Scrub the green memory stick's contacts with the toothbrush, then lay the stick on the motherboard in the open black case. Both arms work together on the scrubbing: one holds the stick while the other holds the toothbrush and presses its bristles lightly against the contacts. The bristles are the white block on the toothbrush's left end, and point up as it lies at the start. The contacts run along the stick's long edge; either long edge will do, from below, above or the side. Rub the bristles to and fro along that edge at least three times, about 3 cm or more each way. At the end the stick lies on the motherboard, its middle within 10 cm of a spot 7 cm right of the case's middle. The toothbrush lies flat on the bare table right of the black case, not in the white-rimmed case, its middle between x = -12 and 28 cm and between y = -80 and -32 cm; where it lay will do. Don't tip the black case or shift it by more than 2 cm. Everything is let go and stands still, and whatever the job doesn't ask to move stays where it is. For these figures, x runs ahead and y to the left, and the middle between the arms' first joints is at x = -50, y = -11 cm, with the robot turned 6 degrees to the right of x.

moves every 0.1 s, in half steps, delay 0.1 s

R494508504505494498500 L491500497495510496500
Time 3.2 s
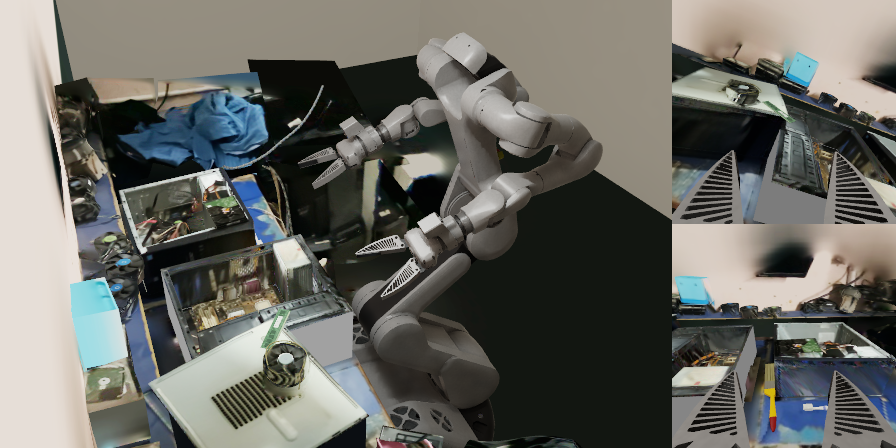C534 R473765702413535467465502594119e631722739 L516767582412537469457468584119e664723650

R488516510510488495500 L482502496488520491500
R478520513515482495494 L467496498483532488495e499560385
R472524513517478494494 L460494500481538487495e489568355
R469528514520476492493 L454492498478542485493
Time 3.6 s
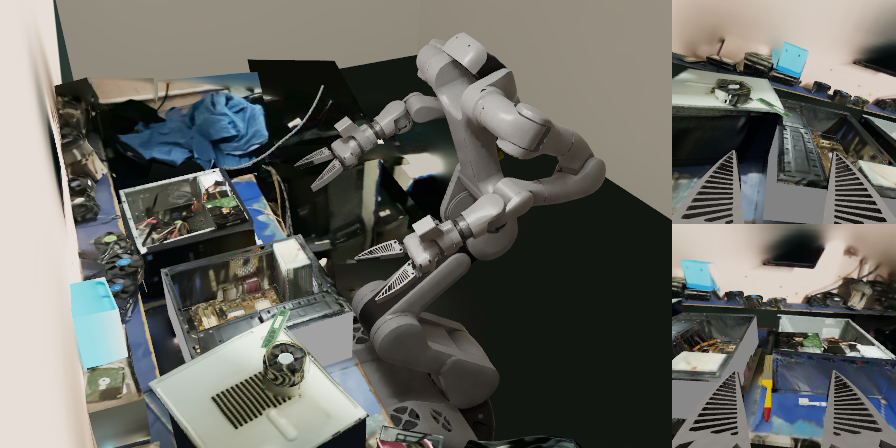C534 R471770705418542462456496590114e624730744 L513768580412542479468478592115e663730637

R466530517522474491500 L454494498478542485500
R466530517522472491493 L455494496476542483494
R464530517522472491496 L457496495476542483500
R465532519524472492493 L458496491476542485495e447474331
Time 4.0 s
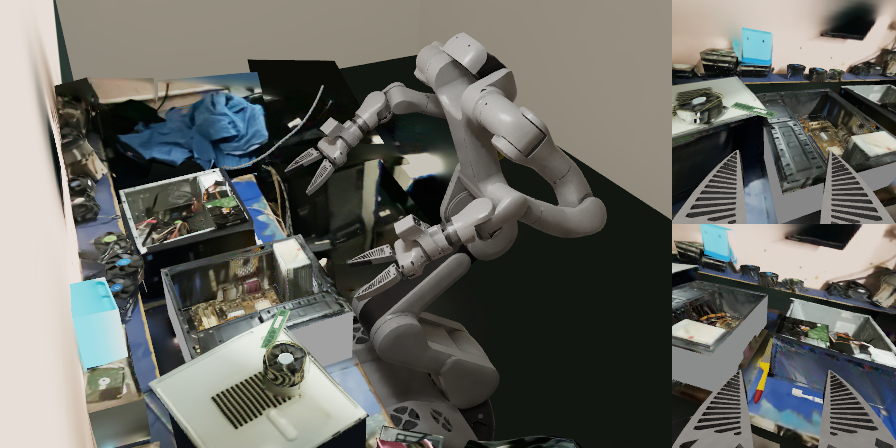C534 R465776708429554455440487579105e606743758 L506768579414551497494495600107e656739607

R465532521524474492500e393500589 L461498490476540483500e448446338
R464532523524474492493 L464500489476540483494
R465532526524472492500 L464498487476540483500
R465532526524472492494 L462498486475540482494
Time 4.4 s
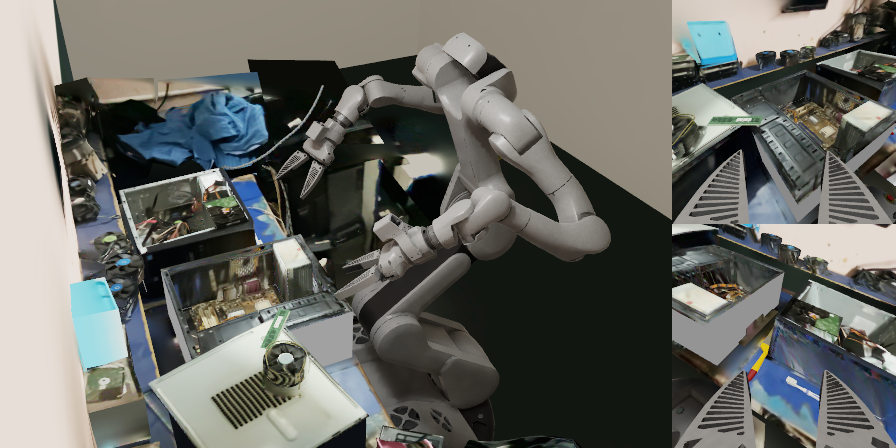C534 R459784712442566452425480563095e585743775 L498768577422561512522509597100e645729577

R463530525524472492500 L461498484475540482500
R461528524524472494493 L462496482474540484494
R461528524524472494495 L463494480474540484500
R464532523524472492493 L463494480474540484494
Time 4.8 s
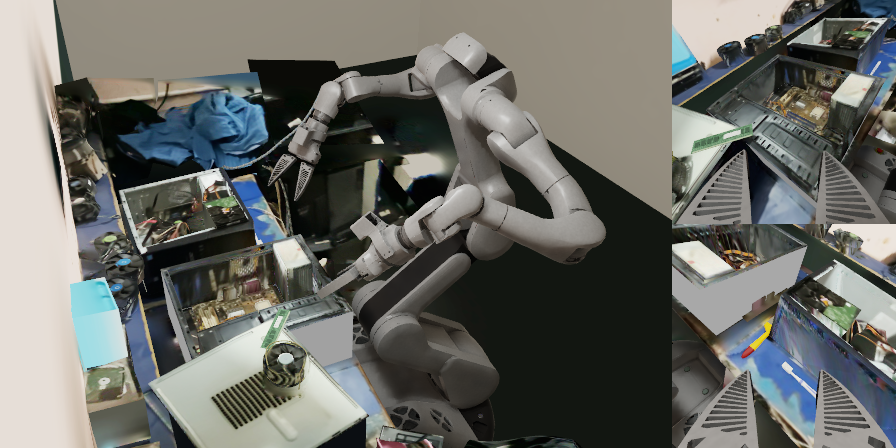C534 R453791717456577454413477544086e566736785 L492769576435573523550518585092e629710558

R464530523526472493500 L460492475474540484500
R463528525526472493493 L458488474473540486494
R461528524524472492500 L455478471473540488500
R458526527524474494494 L446458461471538492495
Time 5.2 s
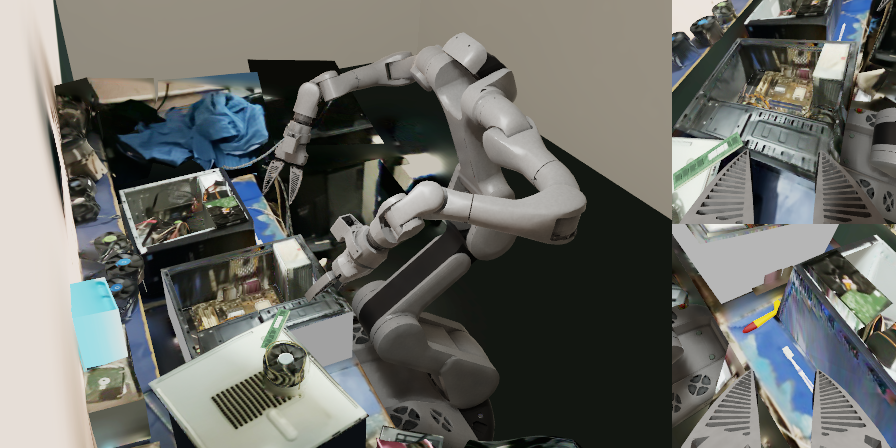C534 R448799722470587460405478523076e549726790 L488774575454584527574520564084e611689550

R457522525524474494500 L434454470470544489500e382552474
R457520525524472494493 L423452483471552487494e357534478
R445510527523472496495e418482474 L416450491469558486500e344474484
R432498528523474500493e430526459 L418450485465560485494e340414495
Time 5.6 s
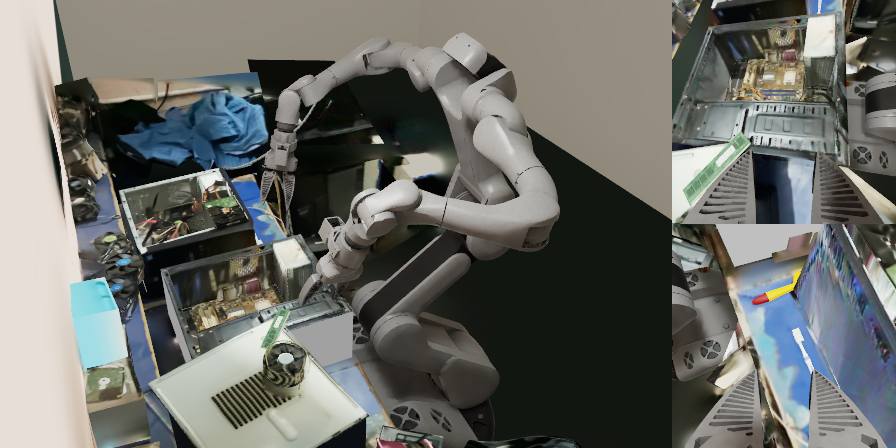C534 R446809728486595471401485501067e532717789 L483775571467591525587519545077e596691547

R429498508520472499500e431550445 L421448471461560484500e339372509
R427496501518472498494 L423446461459562483494e334344529
R428496499515474499500 L422444450456564482500e330332553
R446506502514476497494 L424442440453564483495e331332577
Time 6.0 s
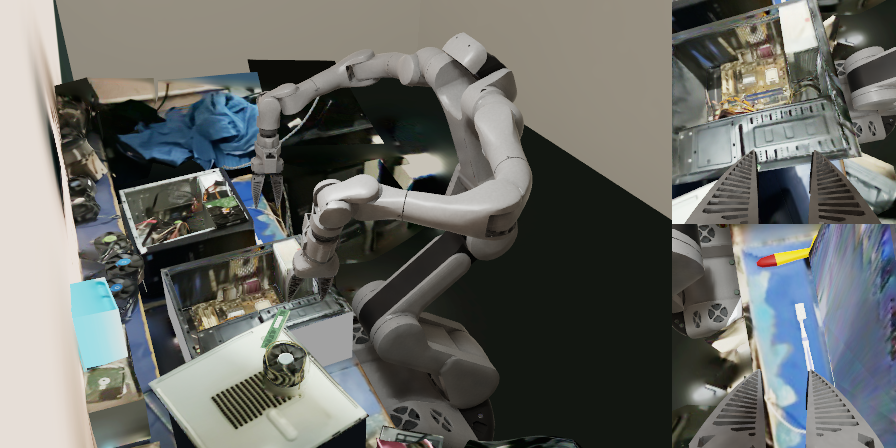C534 R438814734495599486402492480058e520723780 L476777574483596523597513519069e575681548

R458514504515476495500 L427438437453562483500e338344599
R457504506513480498500 L430436440460554487500e364372604
R454492504511484500500 L435436457469542493500e395412596
R470490502506492500500 L453454489485522499500
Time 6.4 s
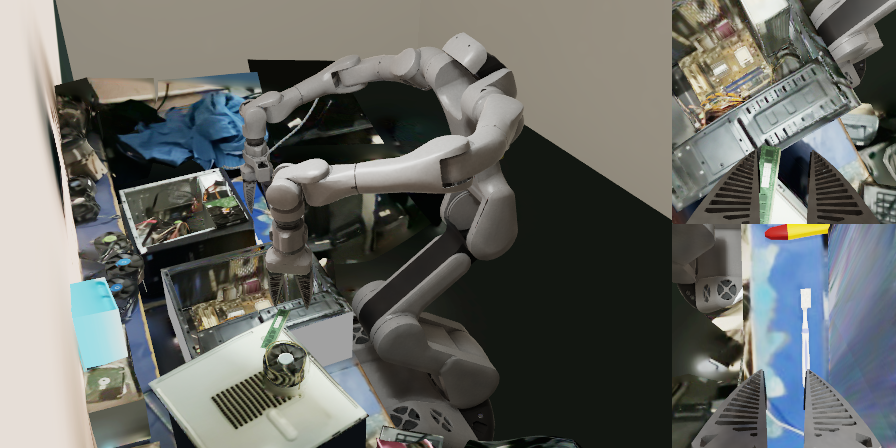C534 R433820737502600497407501464053e510724772 L468773566500600503599501484065e551662560

R474484495 L483484505496506501500
R491494497
hold
hold
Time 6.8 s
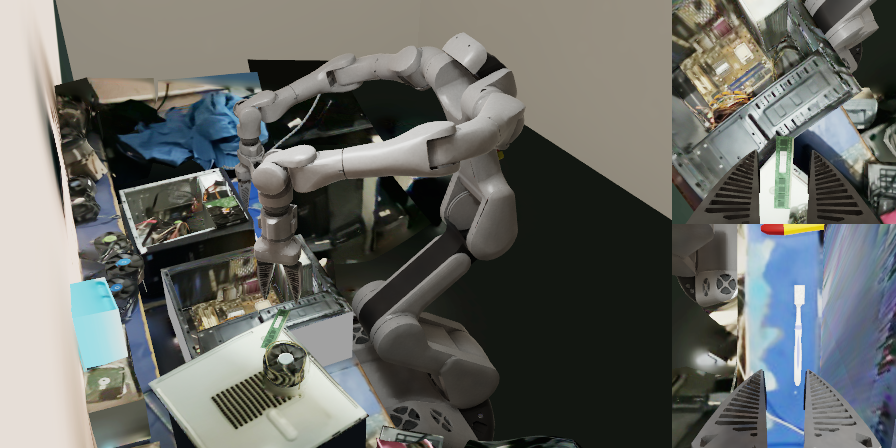C534 R429818736501600499407500462053e507723769 L464769566500600499597500477065e546658566

hold
R496524494 L502522501500502500486
R490548486 L501544503500506500486
R492554482498500499495 L504552501501506498490
R495550485497500501495e492506482 L506548502501506498500e482504515
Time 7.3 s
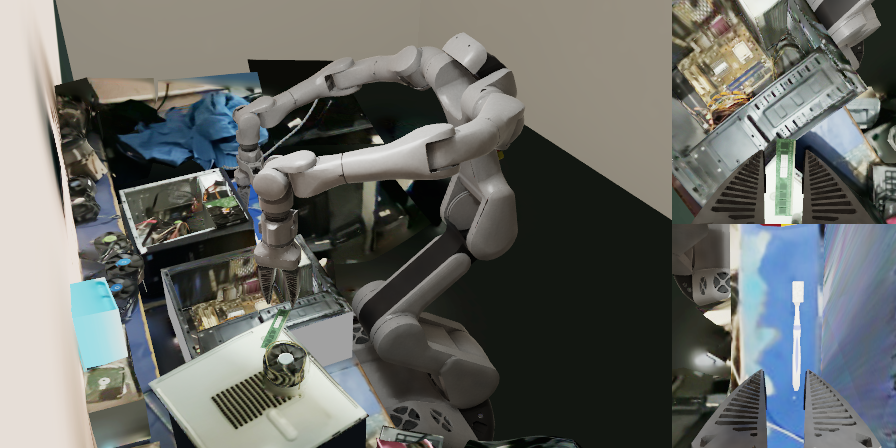C534 R428824735501600499407501463052e506725767 L464774566500600499597500476049e545659566

R498540493e492498493 L502538501e482496519
R491522495 L492516505
R491514497 L493512506
R499516496 L501514504
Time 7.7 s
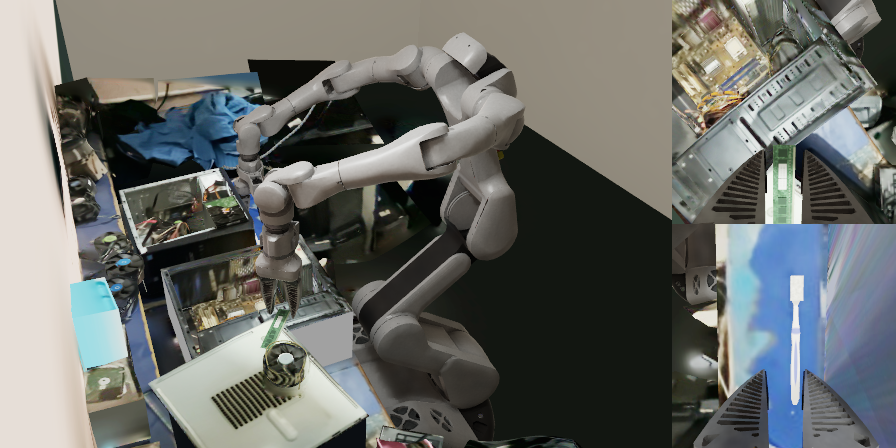C534 R428831734500600499407500463047e505726765 L464781565500600499597500474047e542660568

R501512498 L501514503e490492516
R503510499e492490499 L501510503e487488519
R503510499e491486501 L492496505
R494500498 L493498506
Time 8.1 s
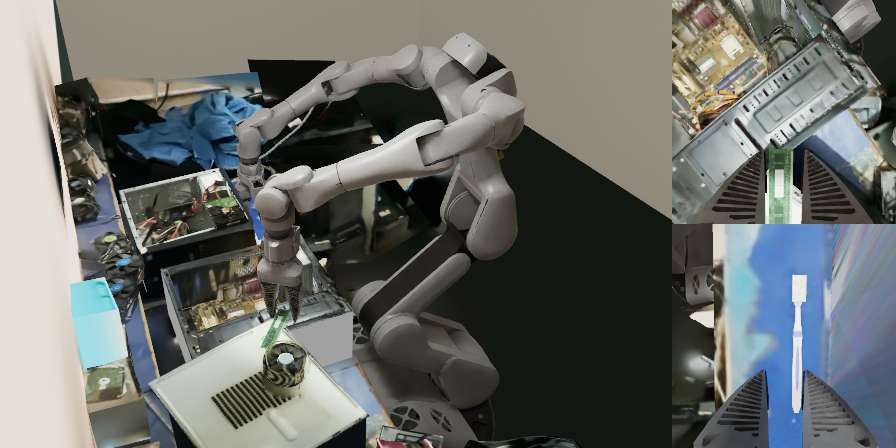C534 R428834734501600498407500462047e504726764 L465783565501600499597499474047e541659570

R496500501 L499502504
hold
hold
hold
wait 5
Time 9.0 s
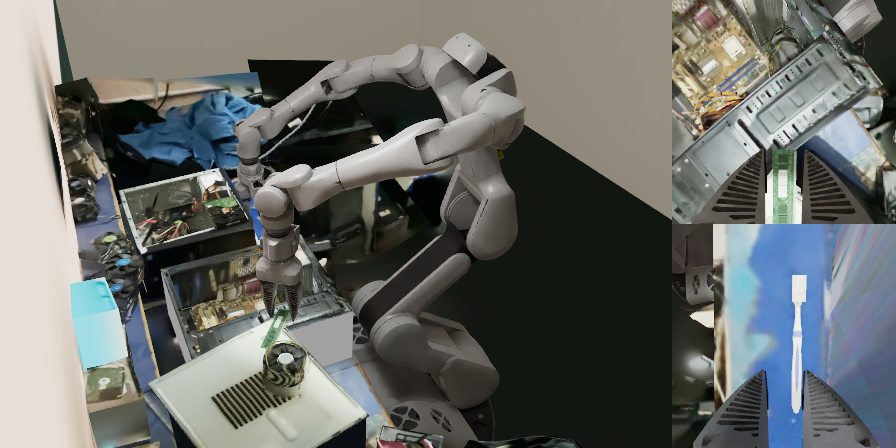C534 R428834734501600498407500462048e504725764 L464783566500600499596499474047e540659570

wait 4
R496498499 L500500500500500500489
R496496499 L500500500500500500489
R498496499500500500461 L500500500500500500485
R500498500500502500461 L500500500500500500491
R500500500500500500482
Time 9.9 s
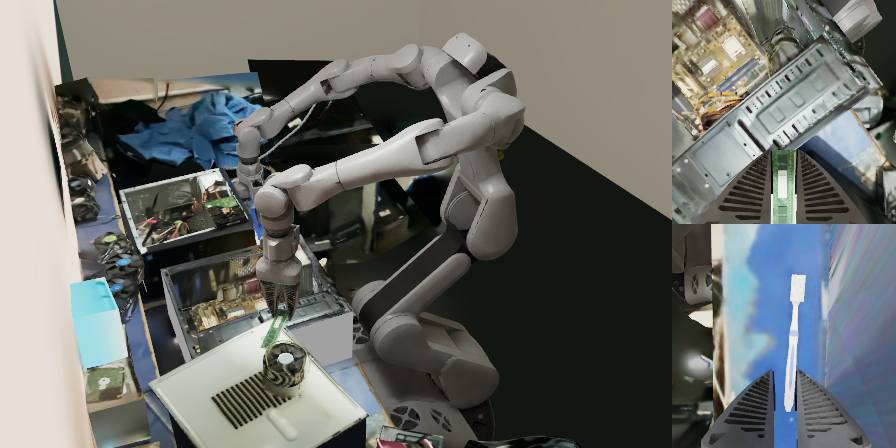C534 R427834734500600498407500462020e504725764 L464783566500600499596499474030e540659570

hold
hold
L500500500500500500507
R501500498500500500489 L500500500500500500490
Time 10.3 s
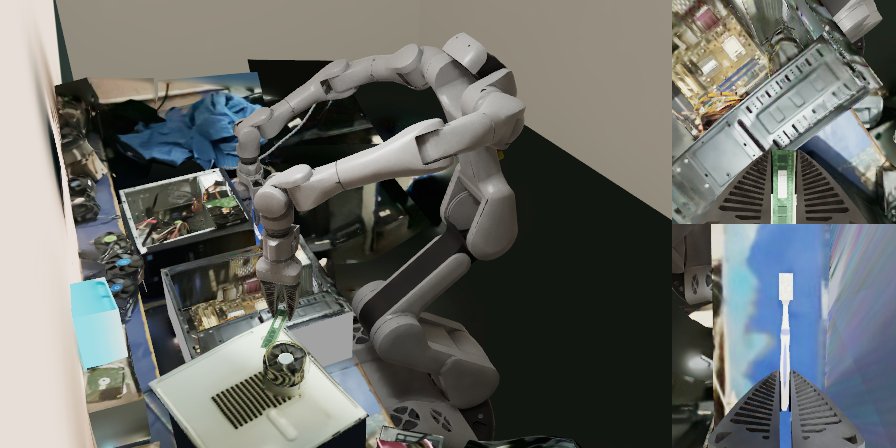C534 R427834734500600498407500462011e504725764 L464783566500600499596499474030e540659570

R501500498500500500489
R500500500500500500490
hold
hold
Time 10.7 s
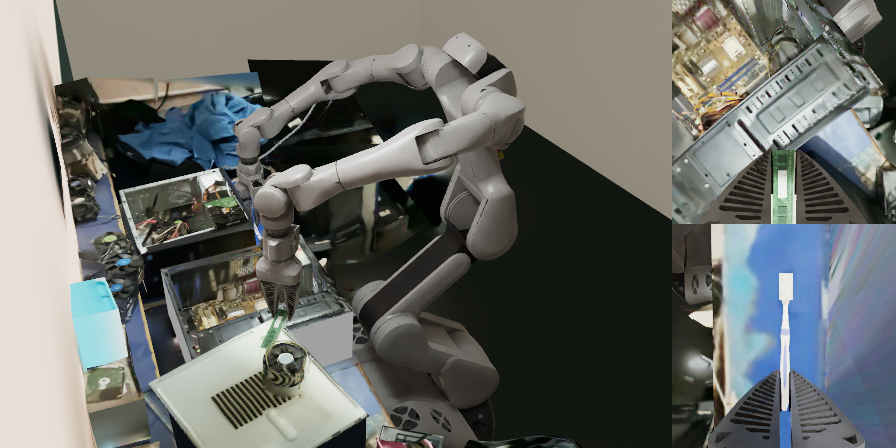C534 R428834734500600498407500462011e504724765 L464783566500600499596499474029e541659570

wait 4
R500466500 L501474504
R501432498 L501450509
R496390492498498499490 L507438539502506505490
R493366485496496501490 L512438566505512510490
R489354479493492502490 L518456590505520515490e551438489
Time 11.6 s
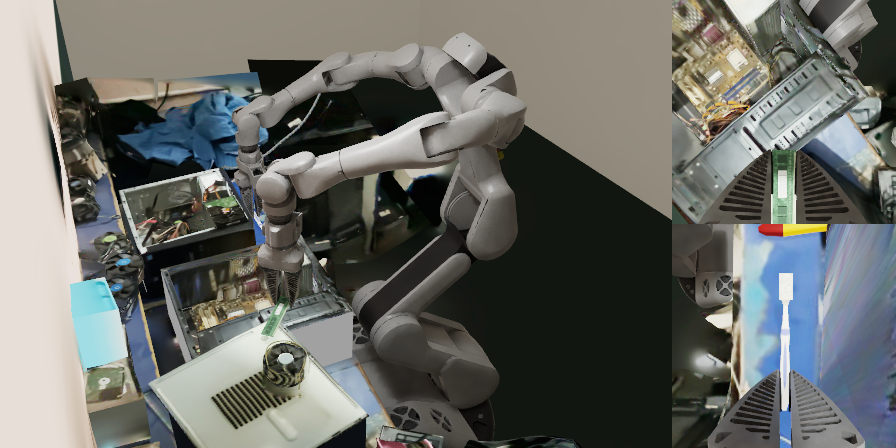C534 R429819732502600498408501460011e503718768 L465775572499600501596501470029e544654569

R490354475493490502490 L520474597505524517490e548448492
R485348460492490504490 L519480605506526519490
R471334438489488507490 L518484602506524519490
R477354404487486506490 L522486602506524517490
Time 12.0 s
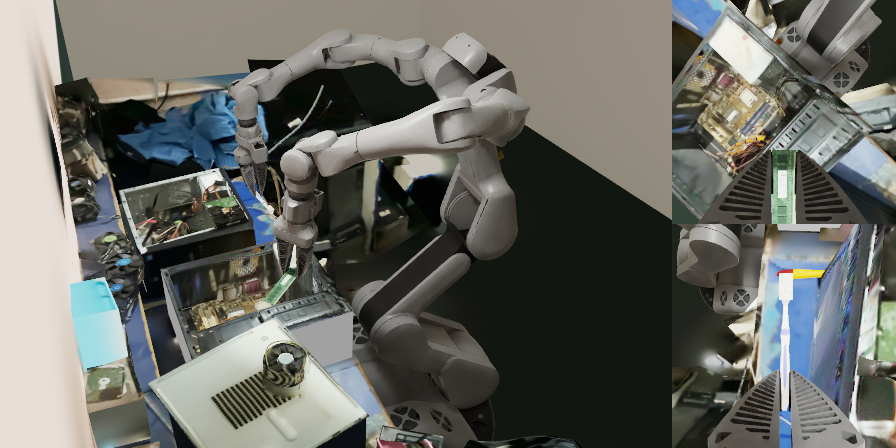C534 R433796727507600495411504454011e501702772 L470771593488599507588514455029e552645567

R486378376486484508490e465424472 L521486601506524517490
R505430359490486505490 L521488601506524517490
R516474357493488502490 L520488603506526519490
R527500357494488500490 L520486603506526519490e514508486
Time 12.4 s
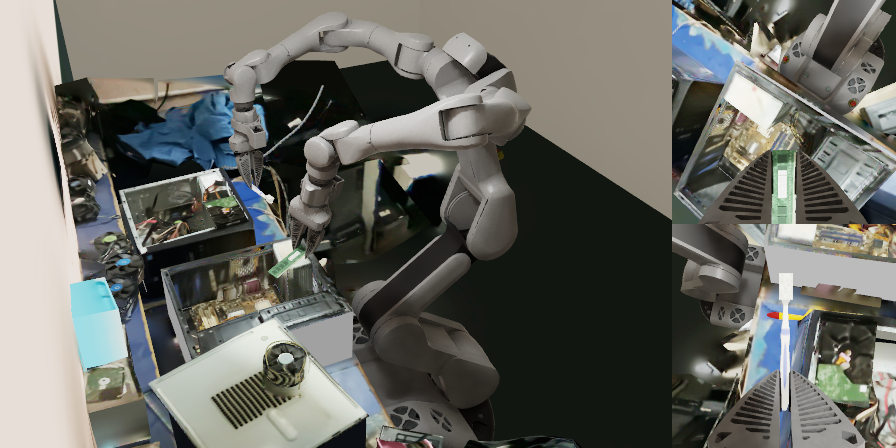C534 R433779704506599488416498447011e494689768 L474769615479597515577526442029e557643565

R531508356494488500490 L520486603506524517490e507512488
R535512357494488498490 L521496589506520513490
R536512355492488497490 L519498575504518512490
R536510360494490498490e466494419 L513496558502514511490
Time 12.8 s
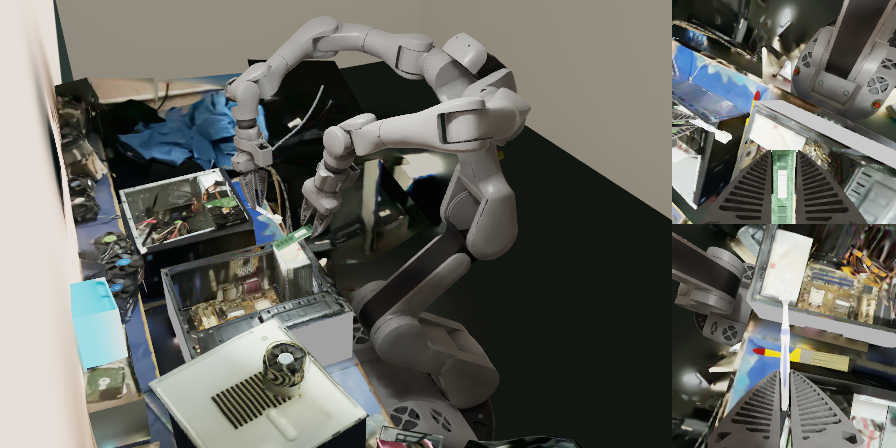C534 R439780676508598483420496440011e486689755 L478767634471593523564537432029e558643564

R537508364494490498490e470492414 L509496546501512509490
R533494393496492501490 L502496524501508504490
R531482415 L499498508e499508496
R527476444
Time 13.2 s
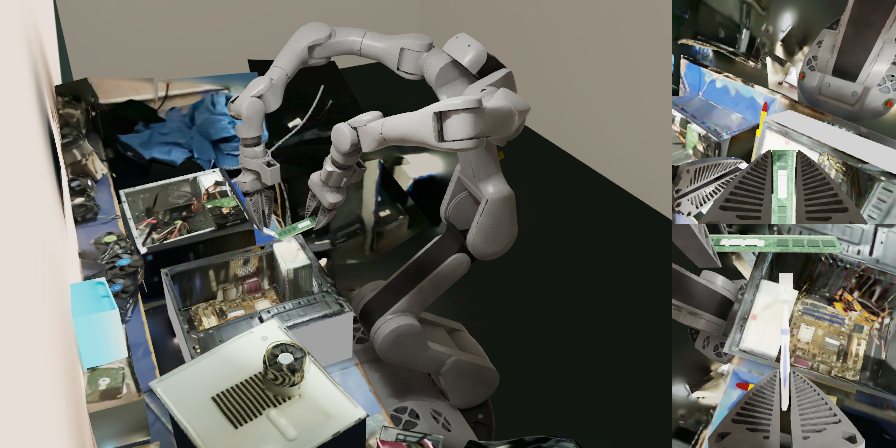C534 R446781653510598481423495436011e481688741 L480767642469591527558540429029e557643565

R523472460 L499500497
R512480479e496476488 L498498495
R504488489e498482493 L497498497
R497494497
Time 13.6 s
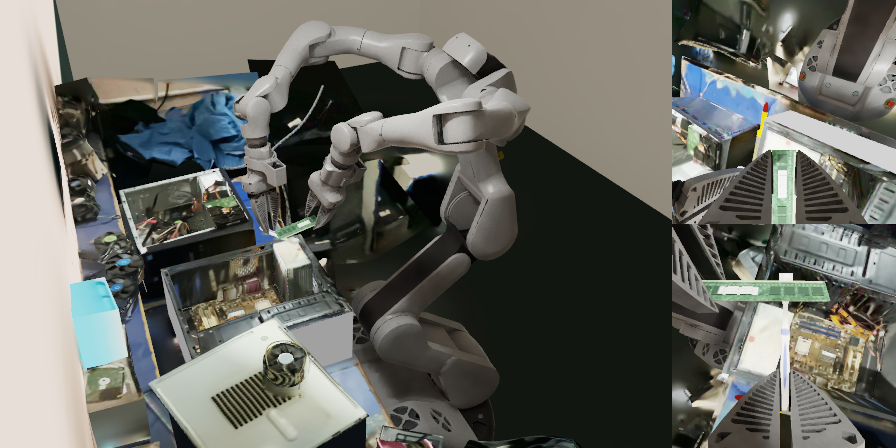C534 R450777647510598480423495436011e480686737 L480767642469591527557540429029e557644564

R499496496
R499496496
R499496496
R499498496
R499498496
R499498497
hold
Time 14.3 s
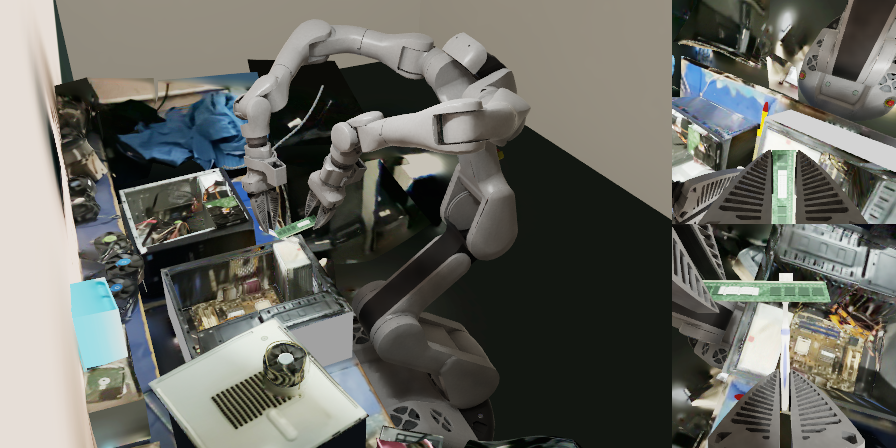C534 R450777647510598480424495436011e480685737 L480766642469591527557540428029e557644564

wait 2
R497490501500498500505
R494478504
R503478514
R515486523
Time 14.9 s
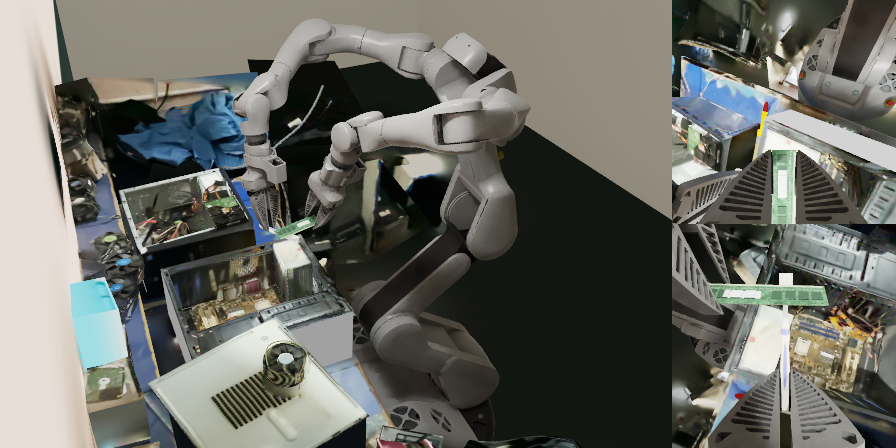C534 R451775647510597480424495435011e480683738 L480766642469591527557540428029e557644564

R536494536e512470543
R546496549e516466555
R534492540
R522496527
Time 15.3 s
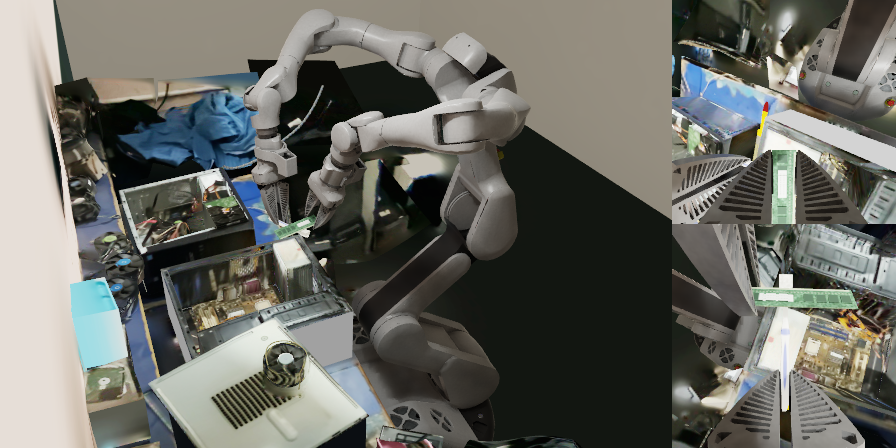C534 R458773653510597480425494434011e482679745 L480766642469591527557540428029e557644564

R500502506
R479502488
R462502471
R457500461
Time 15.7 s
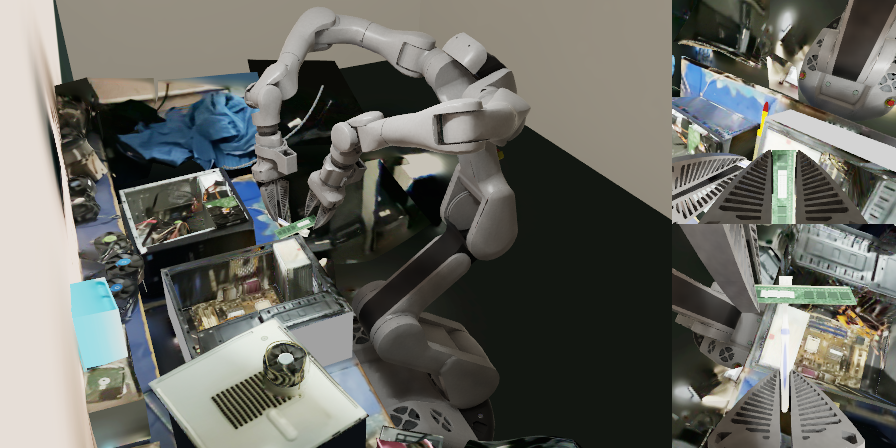C534 R455772653509598480424494435011e482678745 L480766642469591527557540428029e557644564

R468498471e490490456
R483498483e496482471
R505494508
R525492526
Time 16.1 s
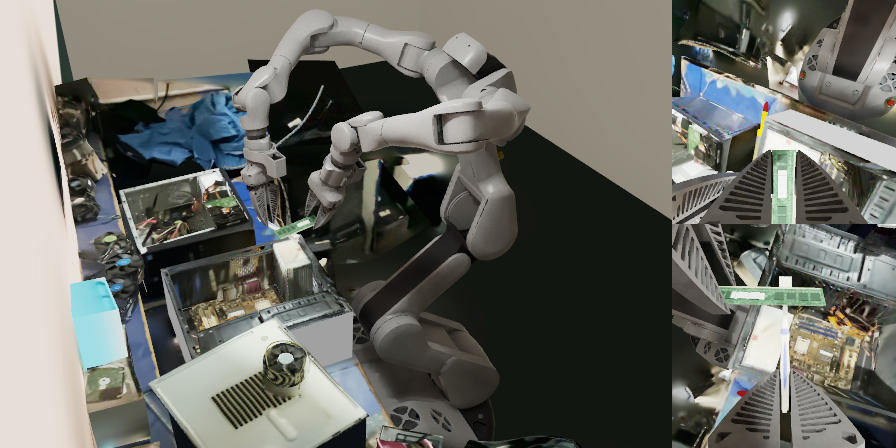C534 R450772648510597480424494435011e481677739 L480766642469591527557540428029e557644564

R542496543
R546498549
R532498535
R516500521
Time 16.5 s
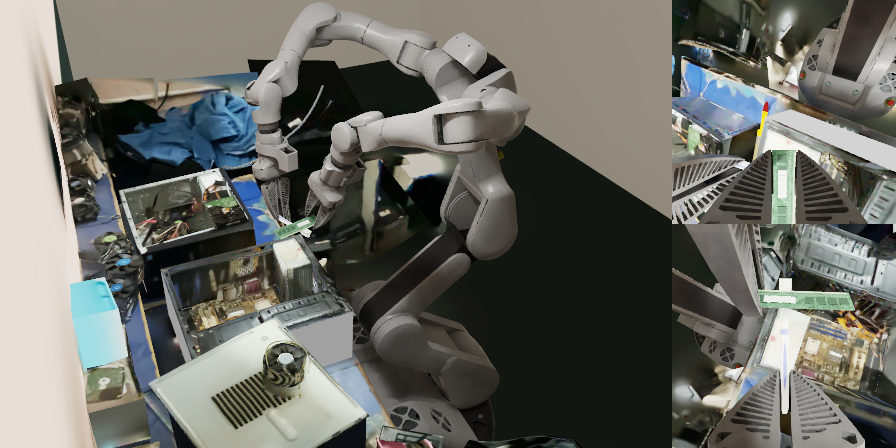C534 R458770654510597480425494434011e483675746 L480766642469591527557540428029e557644564

R489502496
R470504478e490492464
R459502466e487494448
R454498464
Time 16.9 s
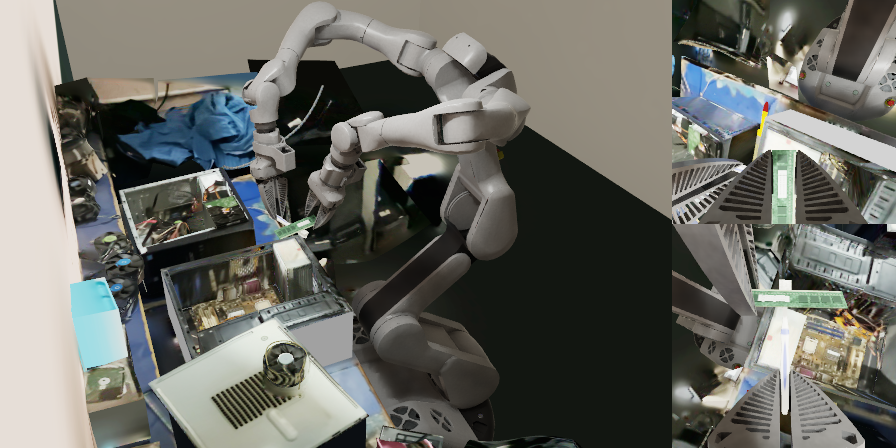C534 R454770652509597480424494435011e483674744 L480766642469591527557540428029e557644564

R476496478
R496498492
R523496519
R541494534
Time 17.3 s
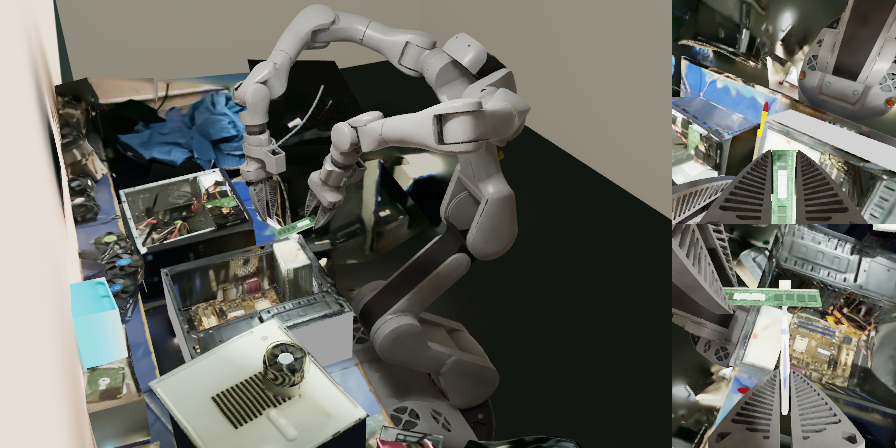C534 R450769649509598480425494435011e481673739 L480766642469591527557540428029e557644564

R546496544e516474549
R543498546e519476547
R519496524
R502498507
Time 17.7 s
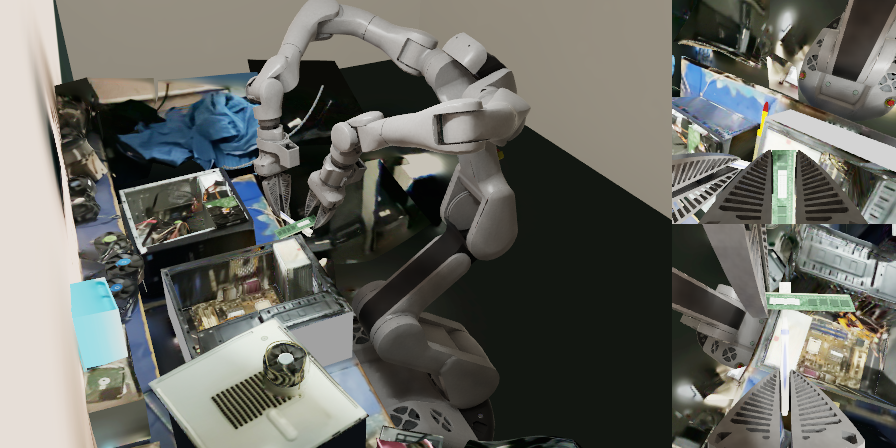C534 R459768655510597480425494434011e484670746 L480766642469591527557540428029e557644564

R478502485
R459500468
R459500462
R466500466
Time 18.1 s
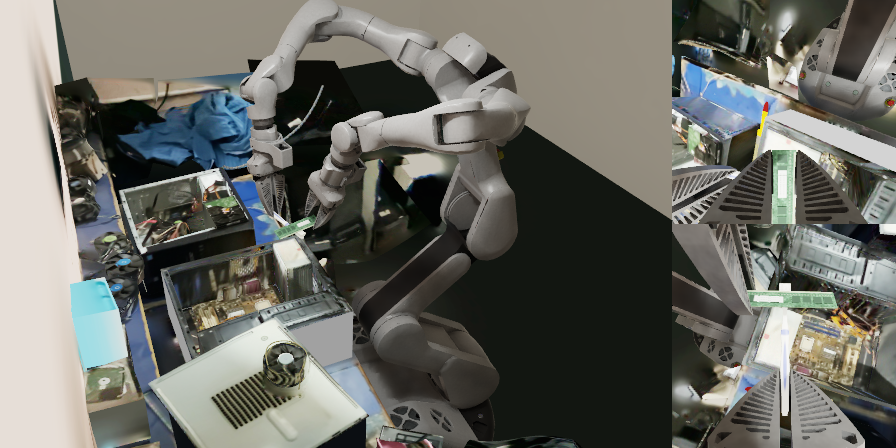C534 R453767651509598480424494435011e483670743 L480766642469591527557540428029e557644564

R488498487
R507496505
R532496529e511474529
R546494544e519470547
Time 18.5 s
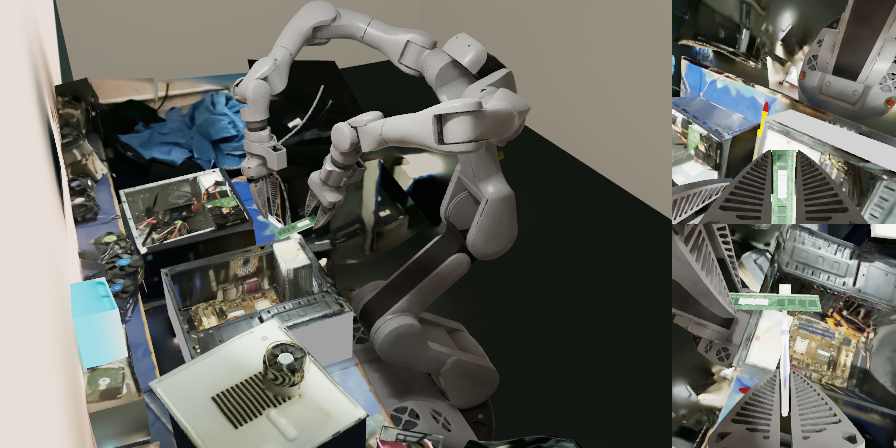C534 R452767649510597480425494435011e482671740 L480766642469591527557540428029e557644564

R540492542
R534496536
R511502517
R491502497
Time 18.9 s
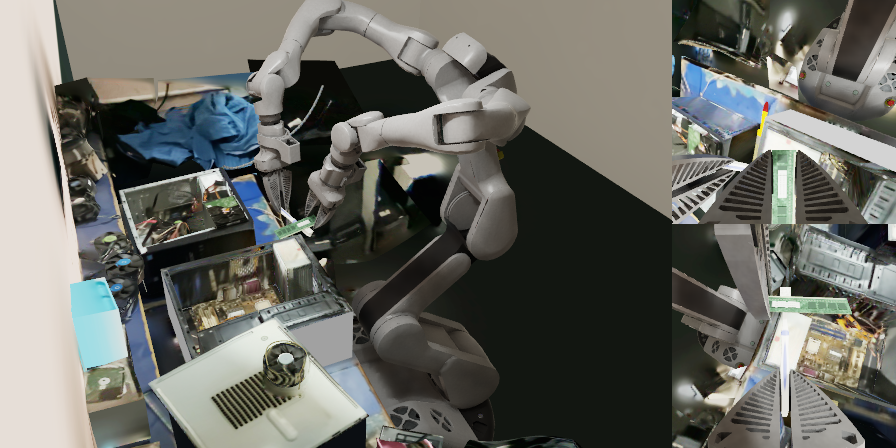C534 R459765655510597480425494434011e484667746 L480766642469591527557540428029e557644564

R468502476
R459500462
R464500465
R474500473
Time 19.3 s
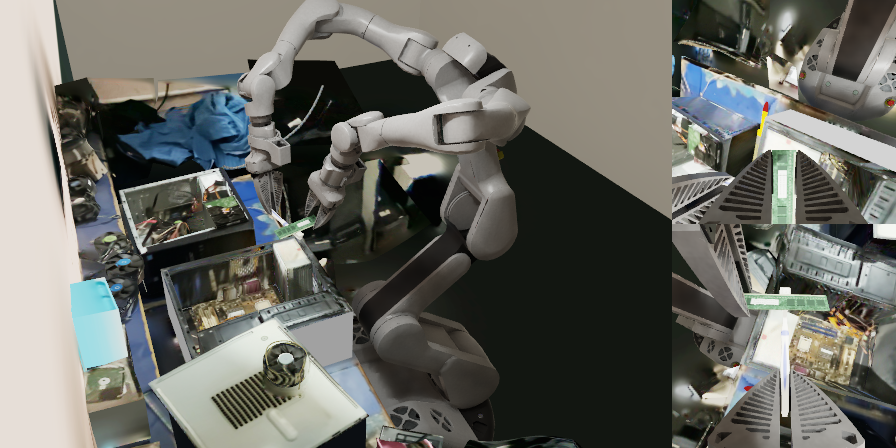C534 R452764651509598480424494435011e483668741 L480766642469591527557540428029e557644564

R488500487
R497502497
R502504501
R502504501
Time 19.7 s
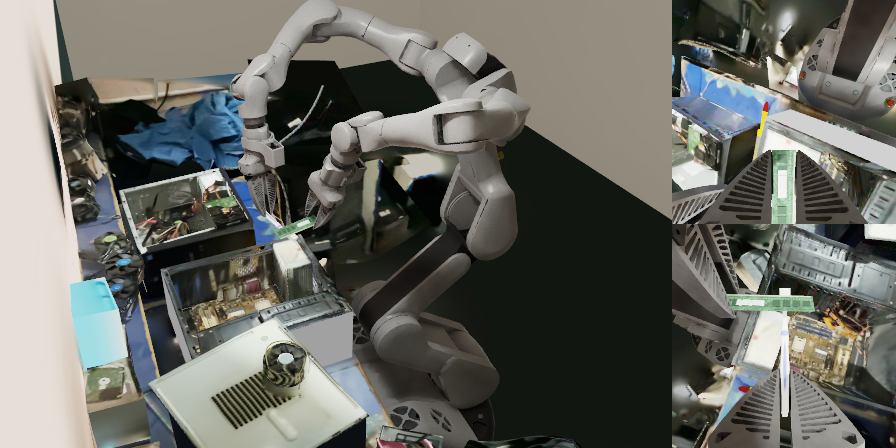C534 R449764648509598480424494435011e482668737 L480766642469591527557540428029e557644564

hold
Re501492498
Re501492498
hold
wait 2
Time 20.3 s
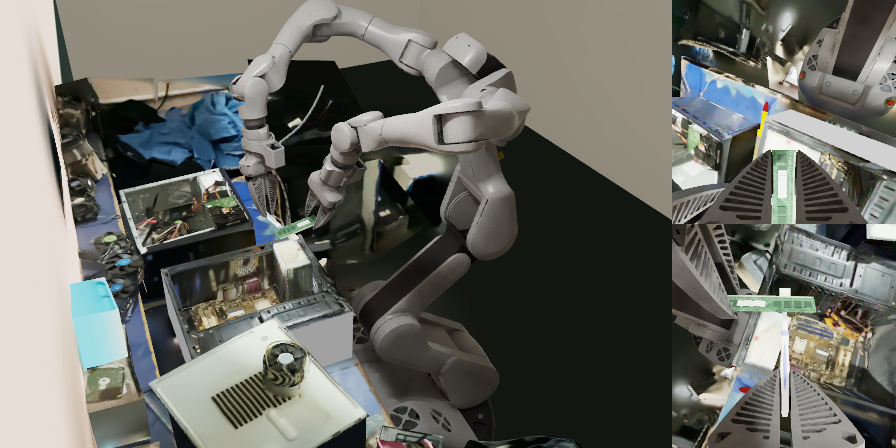C534 R449765648510598480424494435011e482668738 L480766642469591527557540428029e557644564

R478502530 L498500499500500500505
R459508560500502500500
R455512601501508498500 L477504494503484497500
R463514629499514496500 L455510488507470492500
R473514643499518496500 L434516482511456487500
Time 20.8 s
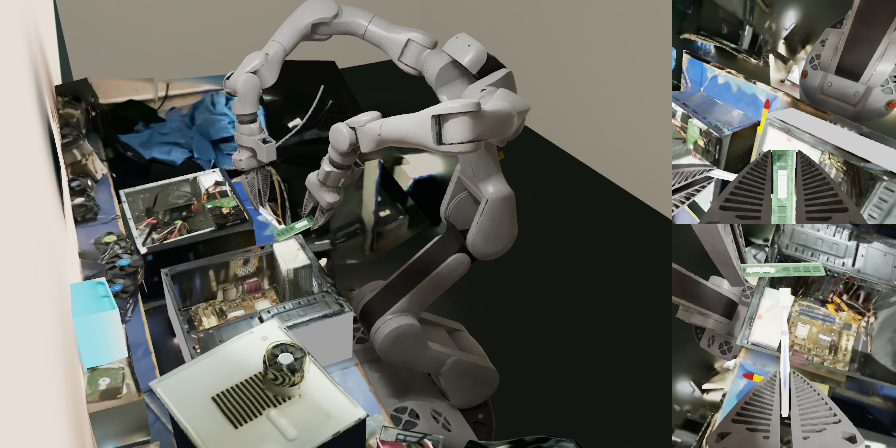C534 R443767662510598480422495437011e484670746 L477767641469591526562540433029e555645565

R479514644497518497500 L421520482514448486500
R482514642497518497500 L416522480514444486500
R481514644498518495500 L416524480514444484500e448546519
R482514642498518495500 L416524480514446484500e448550521
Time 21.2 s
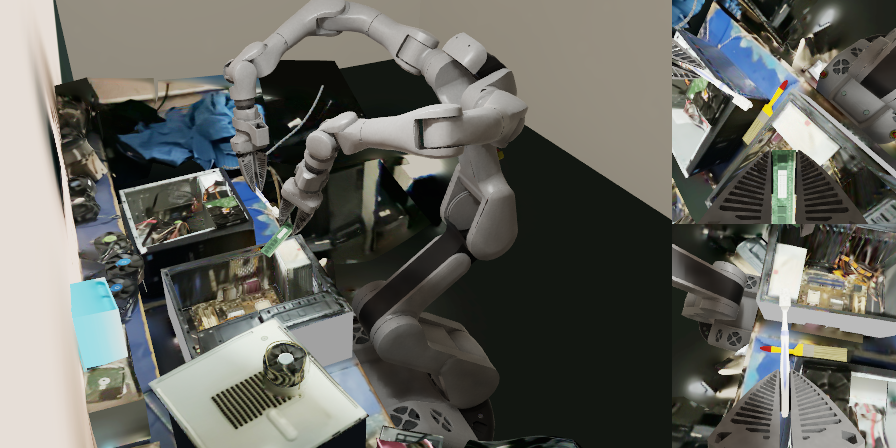C534 R438770691510597479415497447011e492674764 L461769637468592524585539464029e547650569

R479516644499518497500 L423532478513444481500
R480536637499518497500 L424536481513444481500
R481556629499516497500 L423536485515446482500
R487596606499512496500 L428556488514446484500
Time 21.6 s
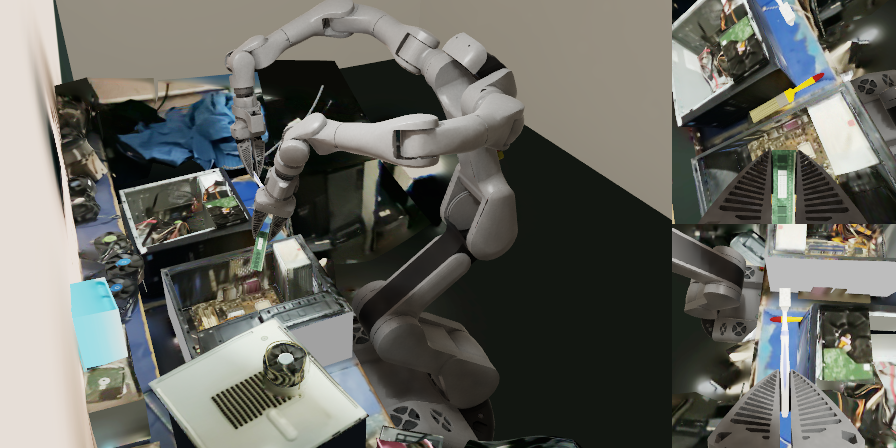C534 R433775718509597477409498458011e500680774 L444774632471593521596529504029e537659575

R490624579499510496500 L432572494512444483500
R497646548501504496500 L459610506512456485500
R502654529 L479636518509466488500e461610543
R507652515 L498650516505480491500e473614533
